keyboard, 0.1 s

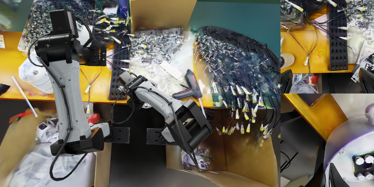R -5 777 200, 2 100 -1, 65 -1 76, 9. L -188 524 318, 2 89 45, 100 -1 -4, 98. Camera 829, 0 95 31, 100 0 0

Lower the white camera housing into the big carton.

R> r8 x9
